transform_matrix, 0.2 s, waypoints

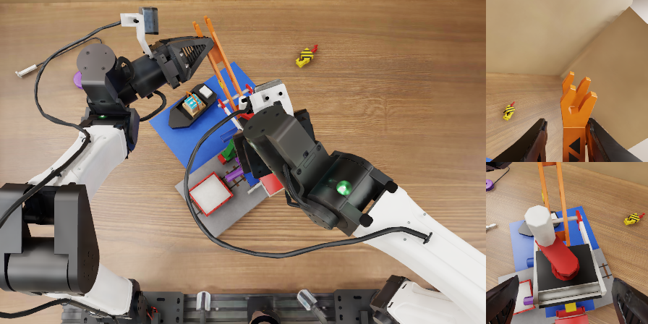R 290 -6 269, 69 26 -68, 36 -93 0, 73. L 445 94 282, 53 -85 1, -61 -37 71, 27. Camera 29 21 890, 31 1 -95, -1 -100 -1
right matrix: 0.633 0.360 0.686 0.290 0.248 -0.933 0.261 -0.006 0.734 0.004 -0.680 0.269; gripper: 0.073
left matrix: 0.592 -0.605 0.532 0.445 0.384 -0.369 -0.846 0.094 0.709 0.705 0.014 0.282; gripper: 0.027

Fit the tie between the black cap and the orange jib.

right matrix: 0.634 0.361 0.684 0.290 0.249 -0.933 0.262 -0.006 0.733 0.004 -0.681 0.269; gripper: 0.072
left matrix: 0.603 -0.605 0.520 0.427 0.375 -0.360 -0.854 0.105 0.704 0.710 0.009 0.281
